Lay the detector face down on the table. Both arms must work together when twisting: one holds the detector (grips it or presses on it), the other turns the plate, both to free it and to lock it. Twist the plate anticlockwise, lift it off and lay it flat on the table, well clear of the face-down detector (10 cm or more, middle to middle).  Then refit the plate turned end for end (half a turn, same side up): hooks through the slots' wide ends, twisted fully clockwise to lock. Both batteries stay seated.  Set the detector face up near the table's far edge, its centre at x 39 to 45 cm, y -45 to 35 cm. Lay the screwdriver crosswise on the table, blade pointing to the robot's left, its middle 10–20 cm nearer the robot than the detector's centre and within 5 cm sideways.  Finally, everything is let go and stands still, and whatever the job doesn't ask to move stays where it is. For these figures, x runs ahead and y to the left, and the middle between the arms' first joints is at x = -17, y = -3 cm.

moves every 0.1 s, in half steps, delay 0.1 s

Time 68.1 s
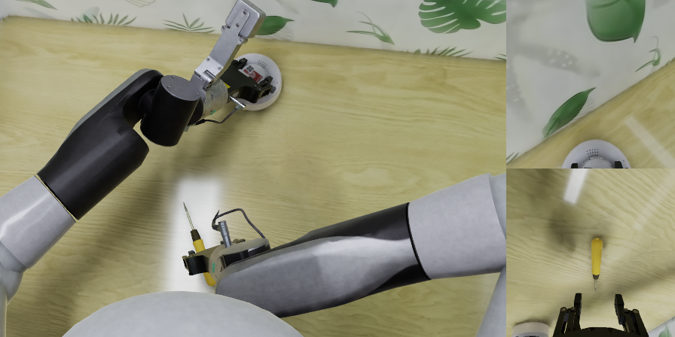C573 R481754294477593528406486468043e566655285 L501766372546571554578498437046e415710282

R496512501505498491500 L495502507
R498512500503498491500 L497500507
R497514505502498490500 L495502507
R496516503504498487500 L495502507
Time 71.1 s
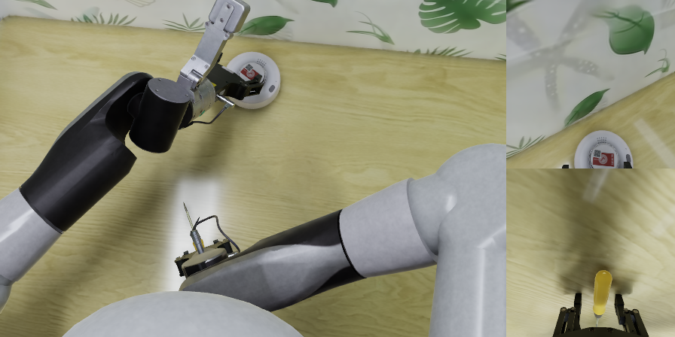C573 R477774297487594532406499465043e552670289 L493756369538571559584500446068e410713278

R498500500500502500460 L491482493502496498500
R496498501500500502470 L489482494
R496498499500500502482 L495484493502496498500
R498498498500500500482 L493484495
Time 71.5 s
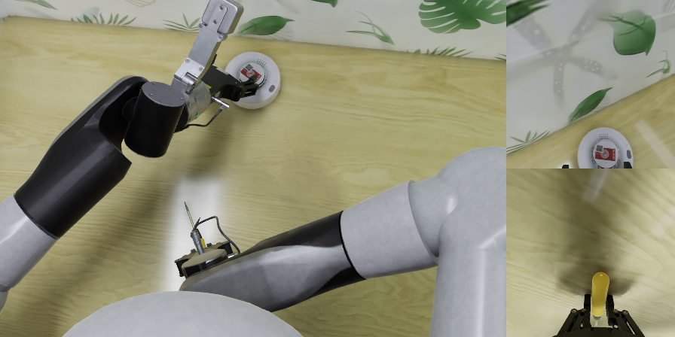C573 R477775297487594532406499466019e552671288 L491754368537571560585500448068e409714276

R500500500500500500482 L495484493e484492502
R498500500e508512497 L493484495500496498500e483490505
Re510514496 L494484499
L502486500
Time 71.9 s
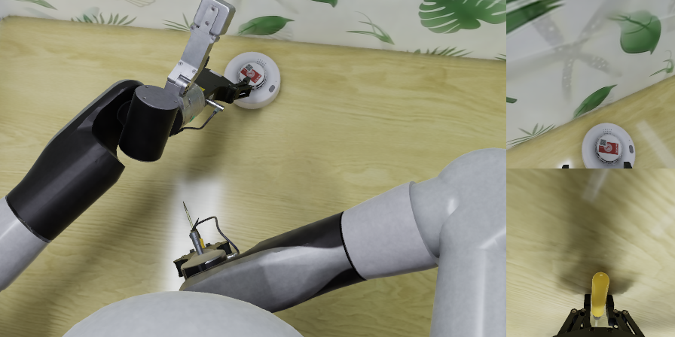C573 R477774297487594532406499465019e553672288 L489752366535571561587500450068e407713276

L504490501
L504492501
L506492501
L506492501
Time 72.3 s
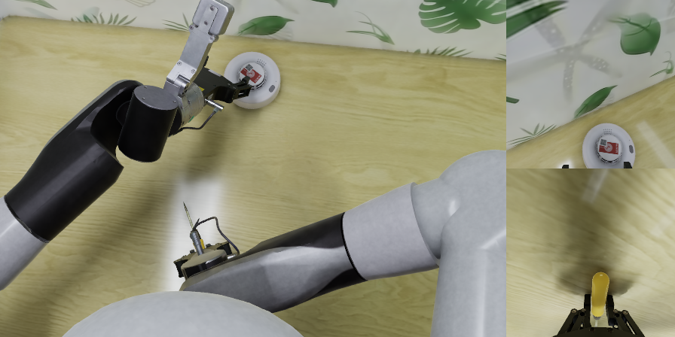C573 R477775297487594532406499466019e553673288 L488752366535571561587500450068e406713276

L506492501
L504494501
L504496499
L502496500
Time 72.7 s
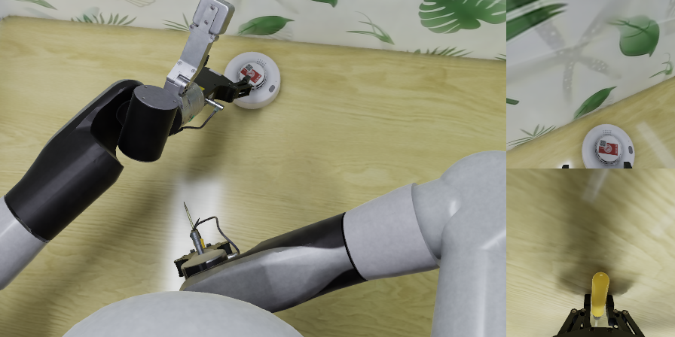C573 R477775297487594532406499466019e553673288 L489751366535571561587500450068e406713276

hold
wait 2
R503484504500494500490
R506468509500488500490
R509454521500478500490
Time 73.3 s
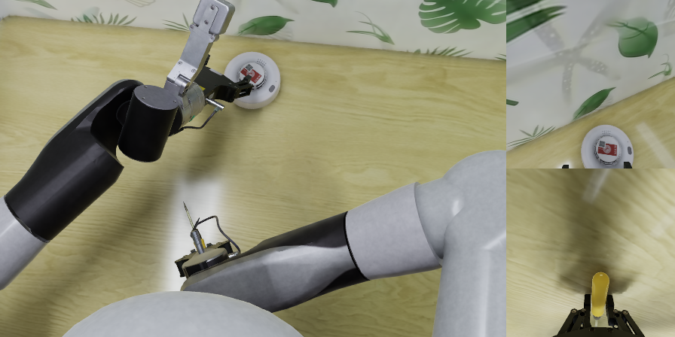C573 R477773297487594531407499463019e555671288 L489751366536571561587500450068e406713276

R513450530500472500490
R519458544502468502490
R524468549502466502490
R533486554502466500490
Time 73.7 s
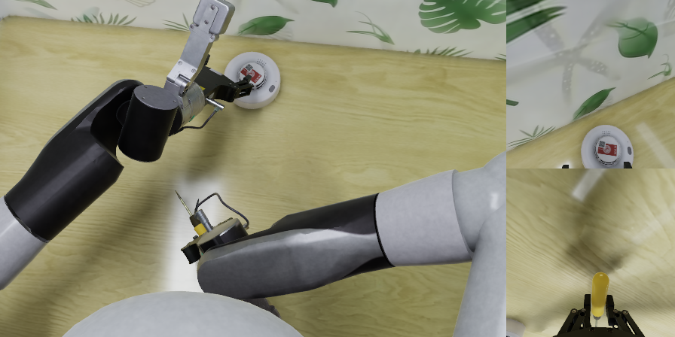C573 R479765302479594527418498443019e561663287 L489751366536571561587500450068e406713276

R534494559502466500490
R536500559502466498490
R536500559502466498490
R533500558500466498490
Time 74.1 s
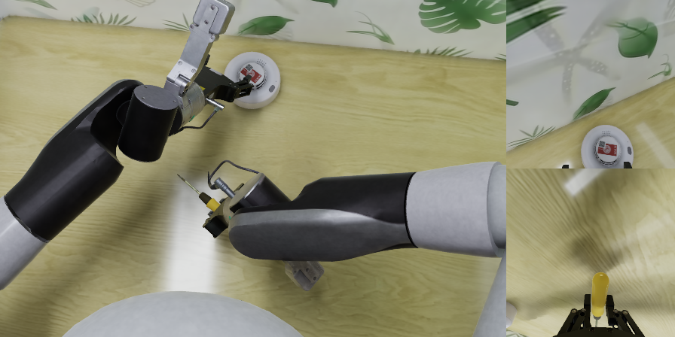C573 R485764313472594521436498423019e566657285 L489751366536571561587500450068e406713276

R536502559500468498490
R534502559502466500490e506498497
R533504558502466500490e502502500
R530514550500468500490
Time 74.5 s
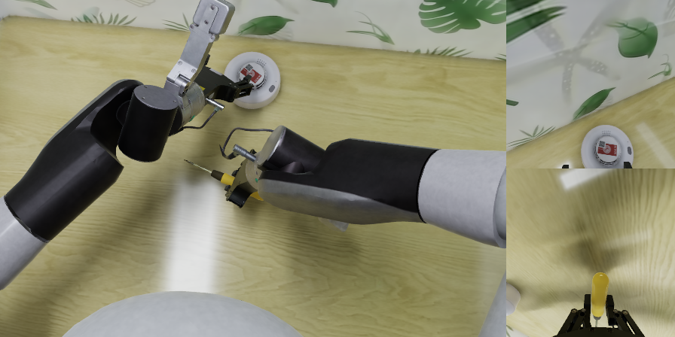C573 R491764324468594514459499409019e567655284 L489751366536571561587500450068e406713276

R525520541500468498490
R514518522500480498490
R506520515500484500490e495526505
R504524510498484500490e499534504
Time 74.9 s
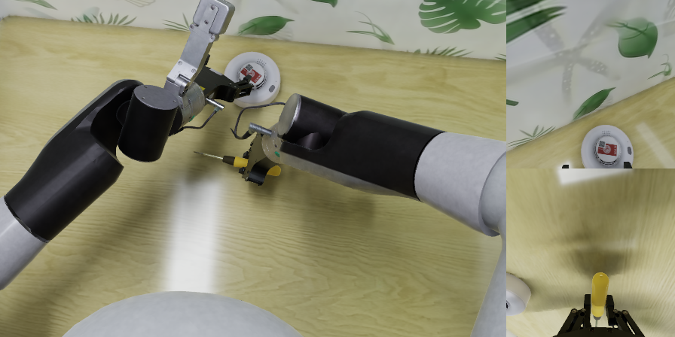C573 R496767332467594508476500403019e565656285 L489751366536571561587500450068e406713276

R503524508498488500490
R501518506500488500490
R498512502500492500490
R500512502498494500490e502520500
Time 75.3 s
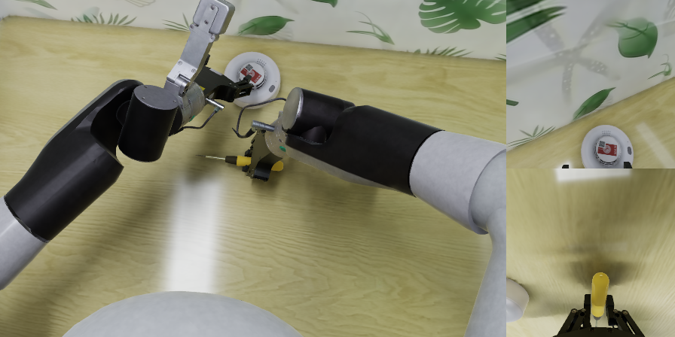C573 R497771334466594505485499401019e564661286 L489751366536571561587500450068e406713276

R500514500498494500490e504524499
R500516500498496502490
R500510500
R500508498
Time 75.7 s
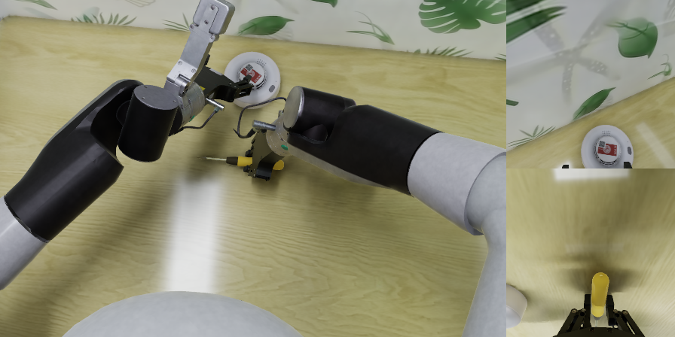C573 R497773334466594503488499401019e564664286 L489751366536571561587500450068e406713276

R497508496
R497506496
hold
hold
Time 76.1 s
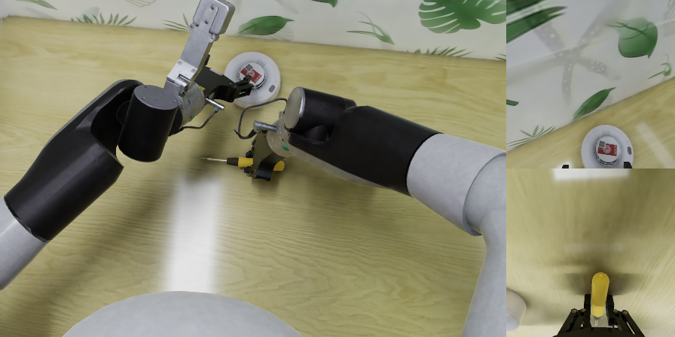C573 R497775334465594503489499401019e564665286 L489751366536571561587500450068e406713276

hold
R498500500500498500524
R498500500500498500524
R500500498500500500520
R500500498500500500505
hold
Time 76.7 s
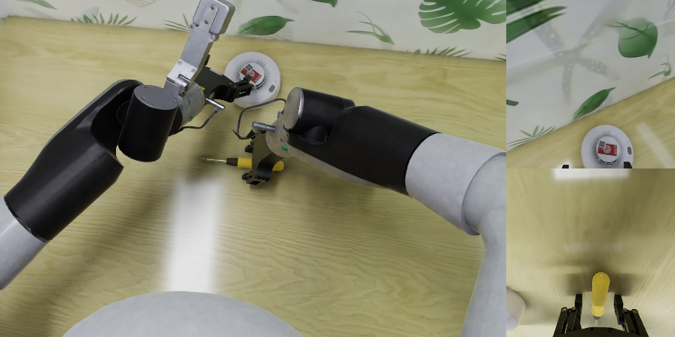C573 R497775334465594503489499401041e563665286 L489751366536571561587500450068e406713276

hold
hold
R504482501
R508466501
R518440501
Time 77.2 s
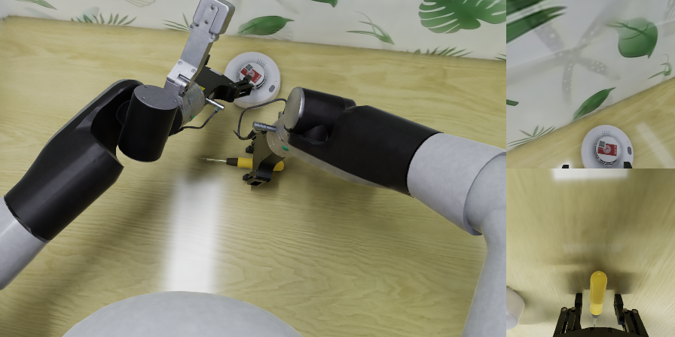C573 R497773334466594502489498401041e565663286 L489751366536571561587500450068e406713276

R528424500
R533426503
R531436501
R518464501e526486486
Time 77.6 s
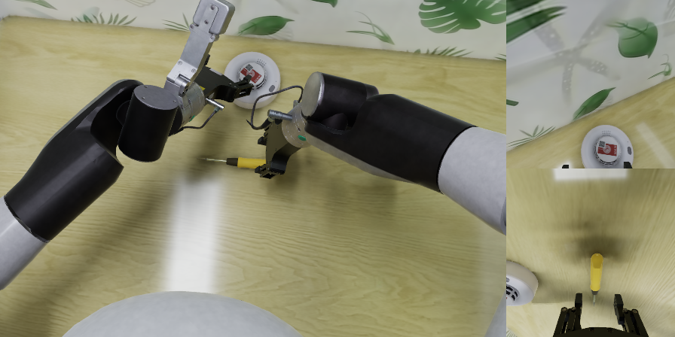C573 R502760333465594502489498401041e570656283 L489751366536571561587500450068e406713276

R509486503e513500494
hold
R497502496
hold
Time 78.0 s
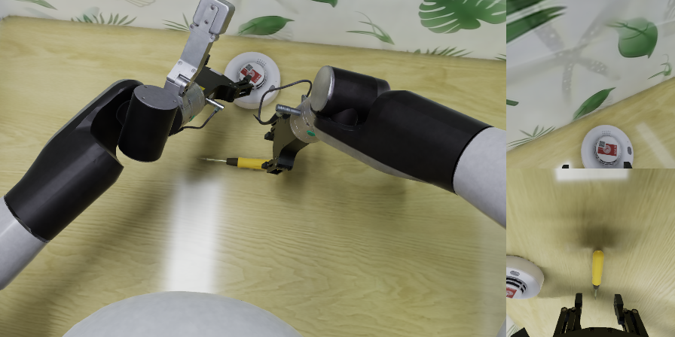C573 R504757333466594503489499401041e573654282 L489751366536571561587500450068e406713276

hold
hold
hold
hold
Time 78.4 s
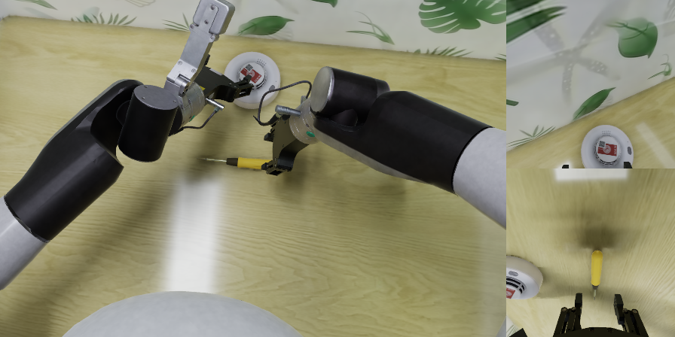C573 R504757333466594502489499401041e573654282 L489751366536571561587500450068e406713276

hold
hold
hold
hold
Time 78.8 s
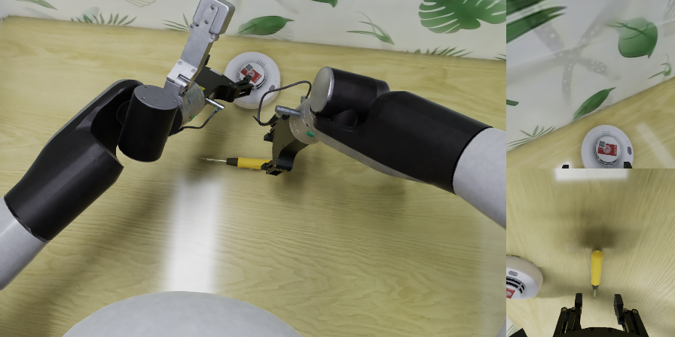C573 R504757333466594502489499401041e573654282 L489751366536571561587500450068e406713276

hold
hold
hold
hold
